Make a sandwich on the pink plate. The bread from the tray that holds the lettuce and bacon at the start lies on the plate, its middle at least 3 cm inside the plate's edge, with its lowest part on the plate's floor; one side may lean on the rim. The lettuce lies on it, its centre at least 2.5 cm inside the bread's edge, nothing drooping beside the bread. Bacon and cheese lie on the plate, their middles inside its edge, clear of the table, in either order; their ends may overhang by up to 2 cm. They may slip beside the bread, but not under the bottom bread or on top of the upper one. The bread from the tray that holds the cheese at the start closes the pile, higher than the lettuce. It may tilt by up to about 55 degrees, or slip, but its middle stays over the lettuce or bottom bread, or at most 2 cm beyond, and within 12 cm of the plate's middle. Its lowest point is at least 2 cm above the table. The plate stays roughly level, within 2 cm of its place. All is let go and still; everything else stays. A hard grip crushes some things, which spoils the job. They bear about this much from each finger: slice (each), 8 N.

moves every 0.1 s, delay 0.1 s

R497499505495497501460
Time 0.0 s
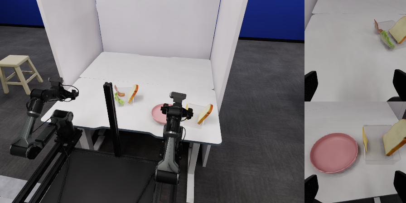C536 R530668462519557580596505474100 L376659491517551584598498481100

R494499510490495503460
R491499516484492505460
R488497521482490505476
R485498525481489506489
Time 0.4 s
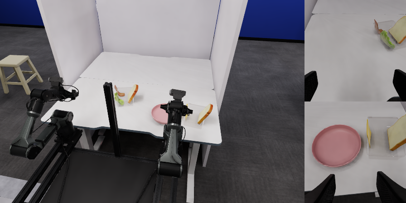C536 R529669465512568572598505478049 L376659491517551584598498481100

R484499529481490506500
R482500533481489506500
R480500536482490507500
R479501538484490507500
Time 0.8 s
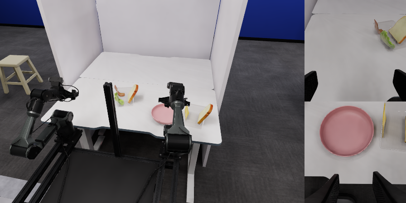C536 R524670473500584554599508487043 L376659491517551584598498481100

R478502539486490507500
R477503540488491506500
R477503541490491506500
R477503541492493506500
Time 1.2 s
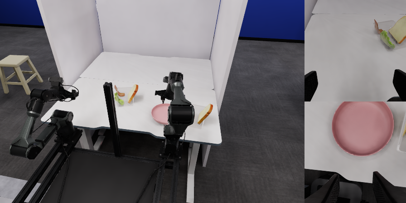C536 R517671485488592537599515495043 L376659491517551584598498481100

R477504541494494507500
R477504541495494507500
R477504541496494507500
R477503541497495506500
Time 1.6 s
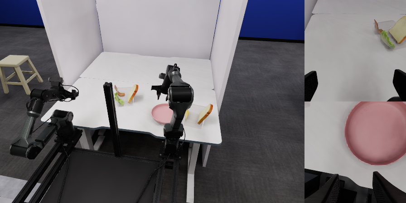C536 R510674498479594526598522499043 L376659491517551584598498481100

R476504540498496506500
R476504540499496507500
R477504540500496507500
R477504541501496507500
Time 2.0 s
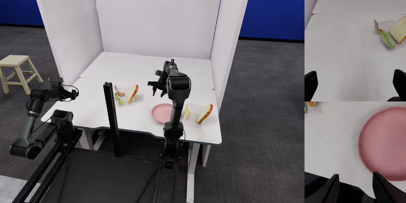C536 R503675510472594521596529501043 L376659491517551584598498481100

R476504541502497507500
R476504540502497507500
R476504540502497507500
R476505540503497506500
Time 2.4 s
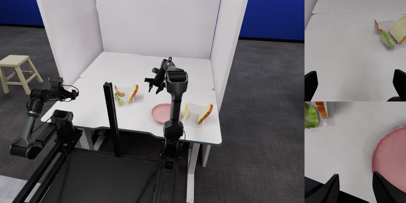C536 R495678523464591520593536503043 L376659491517551584598498481100

R476505540503498506500
R476505540504498507500
R476504540504498507500
R476504540505498507500
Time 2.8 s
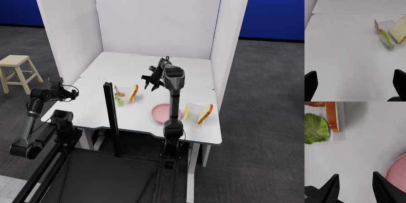C536 R488680535457588520590543505043 L376659491517551584598498481100

R476504539505498507500
R475505539505498507500
R477505536505498506500
R482503526505499505500
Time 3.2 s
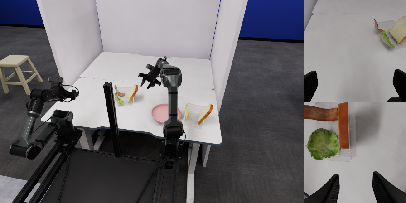C536 R481683547450584523587549508043 L376659491517551584598498481100

R485502522504499504500
R486502520504499504500
R487502519504499503500
R488502516504499503500
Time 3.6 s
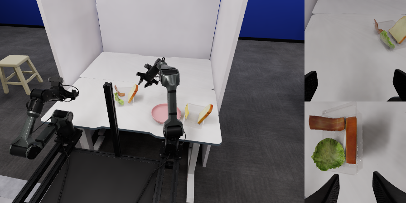C536 R477685554446581525584553509043 L376659491517551584598498481100

R491500512503499502500
R492500510503499502500
R493500509503499501500
R492501509503499501500
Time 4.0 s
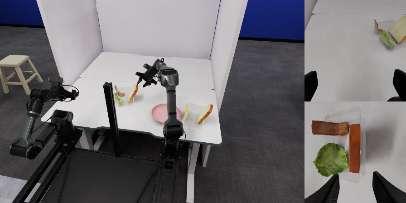C536 R475686557445579526583555510043 L376659491517551584598498481100

R492501510503498501500
R492501510502498502500
R493500508
R495499504
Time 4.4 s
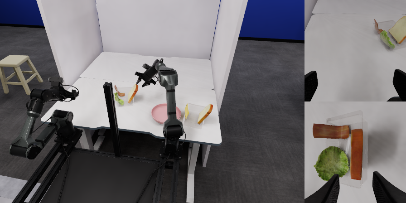C536 R473687560444578527582556511043 L376659491517551584598498481100

R497498501
R497498501
R497498501
R497498500
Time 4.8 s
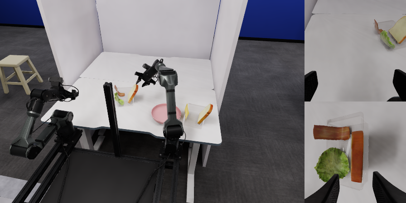C536 R472687561443578527582556511043 L376659491517551584598498481100

R497499500
R498500499
hold
hold
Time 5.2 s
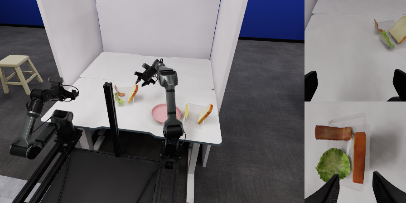C536 R472687561443577527582556512043 L376659491517551584598498481100

hold
R496507501500503501500
R492514502500506502500
R489522503500507503500
R488525504500508503500
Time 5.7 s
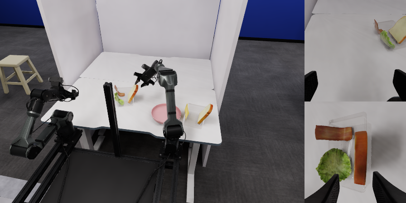C536 R470689561442577528581558510043 L376659491517551584598498481100

R489525505500506501500
R489523506500504500500
R491519506
R493515505
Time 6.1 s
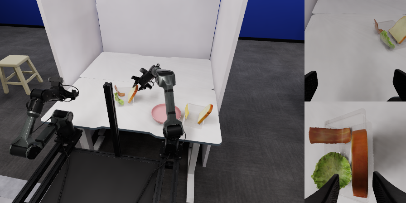C536 R465696561442576530580559506043 L376659491517551584598498481100

R497508505501502500475
R499503505502502500475
R501500505502502500488
R501500504
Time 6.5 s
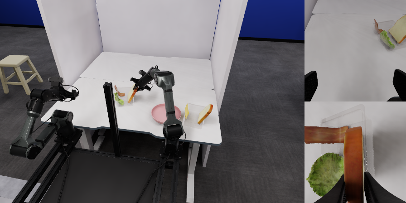C536 R464699562442576530580559505020 L376659491517551584598498481100

R502500503
R502500503
R502492502
R501484500
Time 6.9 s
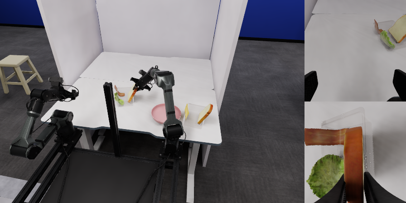C536 R464699563442576531581559505020 L376659491517551584598498481100

R502475499
R502466499
R501461498
R502461497
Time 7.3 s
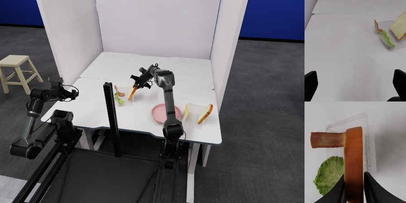C536 R464694563443575532581559504020 L376659491517551584598498481100

R503467496
R503472496
R502481497
R502488498
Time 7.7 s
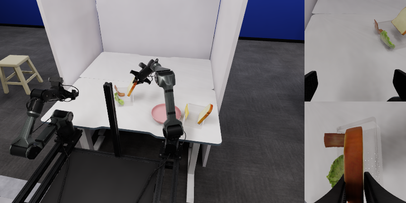C536 R464685563442575532580559505020 L376659491517551584598498481100

R502492498
R502494498
R502493499
R502493499
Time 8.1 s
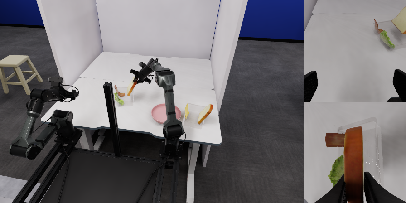C536 R464684563443576531580559504020 L376659491517551584598498481100

R502494499
R502496499
R501498500
hold
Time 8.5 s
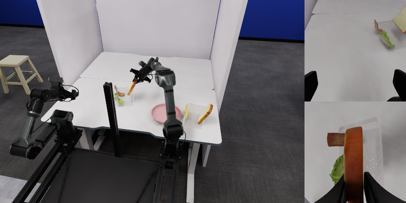C536 R464682562443576532581559505020 L376659491517551584598498481100

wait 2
R507497496502505497500
R513494491504510494500
R521494484506514491500
R524495481508517490500
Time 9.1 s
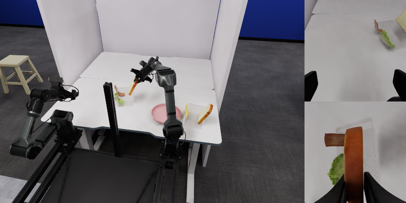C536 R468680560448577536583555501020 L376659491517551584598498481100

R528499478509517490500
R530502477510517491500
R531504476512515492500
R531505476513513493500
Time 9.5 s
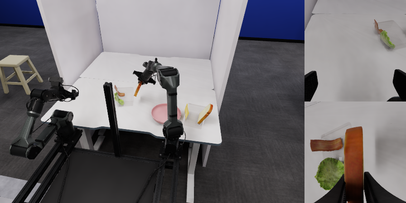C536 R477679551465579551588546489020 L376659491517551584598498481100

R530505476513511496500
R529505476513509498500
R528506475513507500500
R529507475513507502500
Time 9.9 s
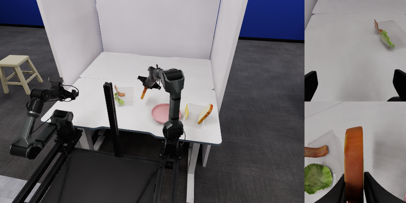C536 R487681542476573564589543484020 L376659491517551584598498481100

R529508475512506504500
R529507476512506506500
R529508475510505508500
R528509475509505509500
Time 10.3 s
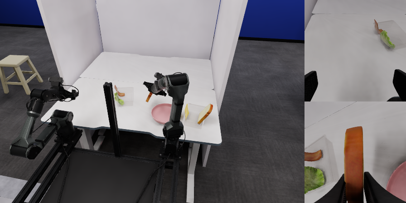C536 R497684533479565574586548482020 L376659491517551584598498481100

R526510473507505512500
R525512472506505513500
R525513472504507516500
R523514472502507518500
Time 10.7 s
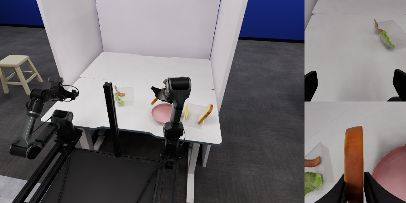C536 R508687524479557580578559478020 L376659491517551584598498481100

R520515473500508520500
R518516474498508521500
R513518477496507521500
R510520480494507522500
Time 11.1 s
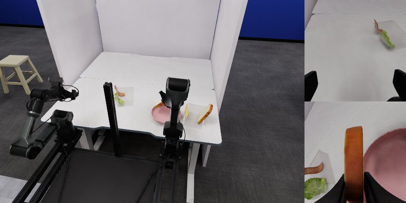C536 R517692516478553582561573470020 L376659491517551584598498481100

R504524484494505520500
R500525487494504518500
R497525491496502512500
R496524494497500508500
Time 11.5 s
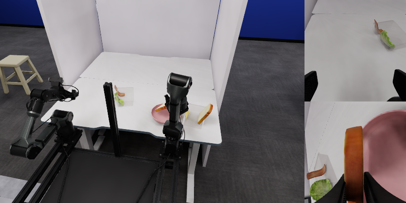C536 R520699511473553580544581461020 L376659491517551584598498481100

R496521496499499504500
R498518497
R498511497500500501530
R498506497500501501530
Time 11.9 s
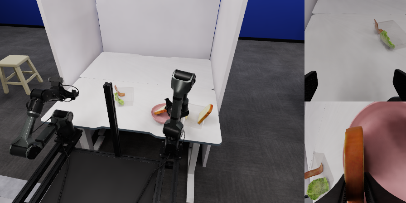C536 R520705511471554579541582460026 L376659491517551584598498481100

R497504496500501501518
R496503496
R496503496
R495503496
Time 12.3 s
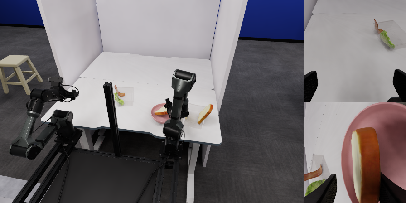C536 R521705511472553580540582459050 L376659491517551584598498481100

R496502496
R501501493
R506500489
R511500485
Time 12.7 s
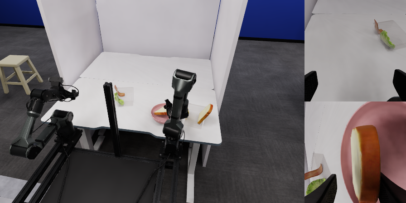C536 R520706510472553580539582459050 L376659491517551584598498481100

R512499482
R512496481
R512493481
R510485482
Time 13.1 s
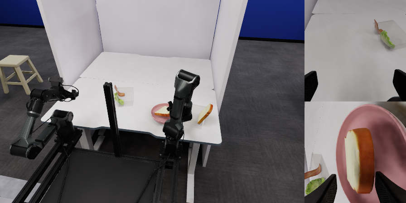C536 R525706504472553580539582458050 L376659491517551584598498481100

R509479483
R506472482500500500500
R506469481499501499500
R506478487
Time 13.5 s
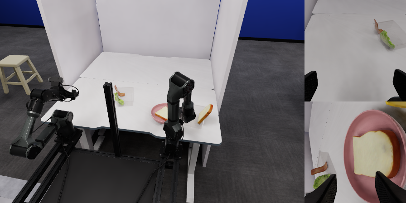C536 R527698499471551581538584461050 L376659491517551584598498481100

R505489493
R504496498
R506497501
R506497501
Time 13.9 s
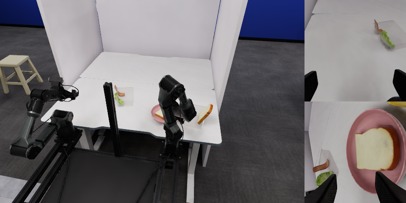C536 R527694496471552580538583460050 L376659491517551584598498481100

R506497501
R504498501
R502499501
hold
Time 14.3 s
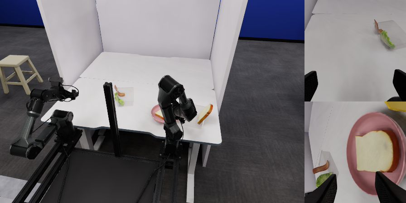C536 R528694496472552581539583460050 L376659491517551584598498481100

hold
R502499501501499494480 L505501505495503500460
R503498502502499488480 L510502511491505499460
R505497503503498481490 L516504517486507499460
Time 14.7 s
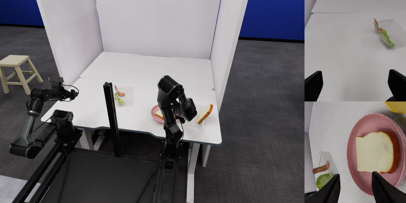C536 R528693496473552581541582461036 L377660491518554582598498480077

R506498504503498477500 L519503521484508499465
R507499504502498476500 L522505525483506500477
R508500505501498475500 L524507527483504501491
R509501505500498475500 L525508528484502502500
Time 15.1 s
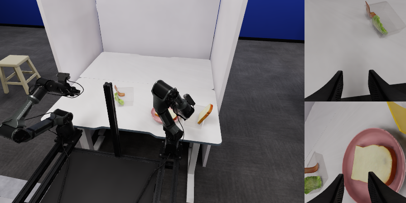C536 R530691499483553583562571467031 L383663498524570568596494473033

R510501506499498475500 L527509528485501501500
R512501507498498475500 L528510528486499501500
R514500508497498475500 L526511529488497502500
R517498510496498475500 L527512529490496502500
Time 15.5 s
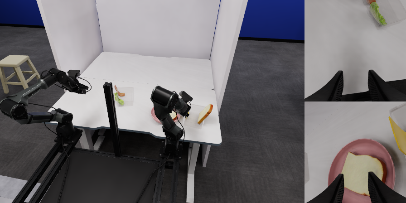C536 R532690501494556582580552470031 L391668506522582553596491474032

R517498511494499475500 L527512529491496502500
R517499511491499475500 L527512530493495501500
R518501510488500476500 L526512530494495501500
R518503509484501479500 L527512529496494500500
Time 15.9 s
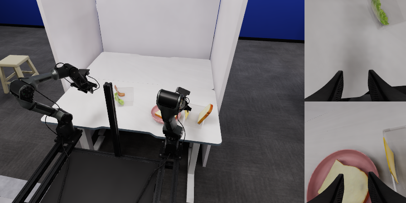C536 R536688505508560580592526472031 L398673515517589543598491480032

R517505509482501481500 L527513529496494500500
R516506508479502483500 L527514529497493499500
R516507507478502484500 L527513529498493498500
R516507506476503487500 L527513529499493498500
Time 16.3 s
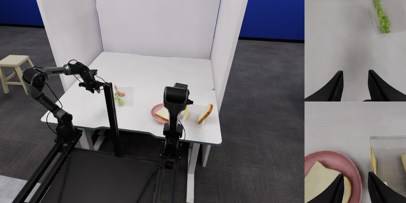C536 R541688510521570568595501469031 L406679523513592538599491488032

R515508505474504491500 L527514529500493498500
R513509504473505494500 L527514528500493497500
R511510502472505496500 L527515528500493497500
R510511501472505500500 L527515528501493496500
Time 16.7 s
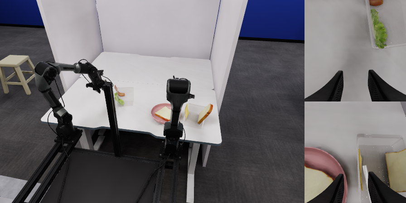C536 R547688513532582548593484467031 L414685532511592537599490497032

R508511499474504502500 L525514526501493496500
R505510497480503503500 L519510519501495497500
R504510495482503504500 L516508516501496497500
R504509495484503504500 L514507514501497498500
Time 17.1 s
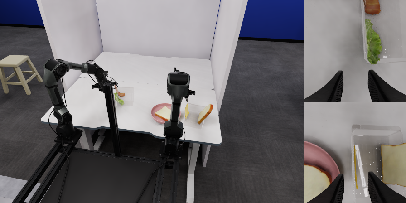C536 R549690515532591527592477468031 L420690539511592538599487505032

R504509496485502505500 L514507513501497498500
R503508495487502504500 L513506511501498498500
R501507494490501503500 L510504508
R500506494492501503500 L508503506501499499500
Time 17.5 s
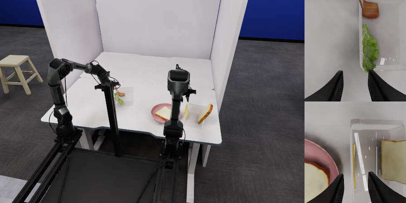C536 R550692516528595515592477469031 L423693543511592538599485508032

R500506495492501503500 L508503506
R501507495492501504500 L508504507501499499500
R501507495492501504500 L509504507501499498500
R500507495492501504500 L509504507501498498500
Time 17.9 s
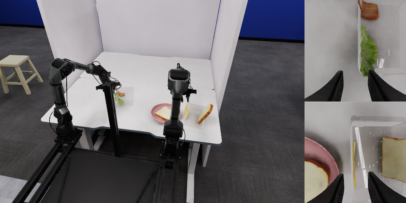C536 R550692516526596510593478469031 L424694544510592538598485510032

R500505495493501503500 L507502505
R499505494495501502500 L505500504
R499504494496500501500 L505499502
R499504495496500500500 L505498502
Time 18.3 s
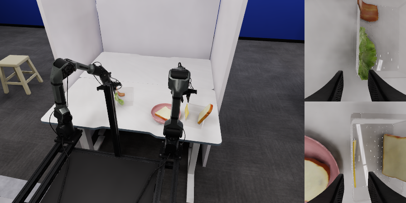C536 R550693516523597506593480469031 L425695545511592539598484512032

R499504494496500500500 L504498502
R499503495497500500500 L504498502
R500502498 L503499501
L502500501
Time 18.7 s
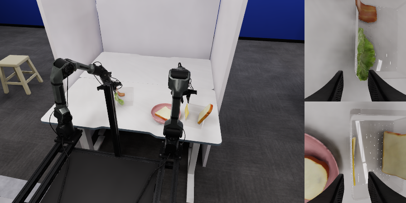C536 R550694515523597504593479469031 L426695546511591539598483512032

L501500500
hold
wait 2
R502508500500500502500 L502506504500501500500
R504516500501500503500 L504511509500502500500
